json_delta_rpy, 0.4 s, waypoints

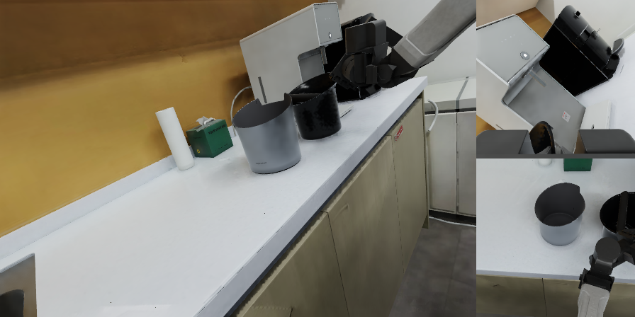R 541 -235 161, 53 -85 7, -55 -41 -73, 10. Camera 208 460 245, 75 -58 -31, -66 -69 -29

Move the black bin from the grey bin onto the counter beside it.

{"arm": {"position": {"x": -13.9, "y": -4.5, "z": -3.1}, "rotation": {"roll": 0.8, "pitch": -3.5, "yaw": -0.6}, "grip": 0.00}}
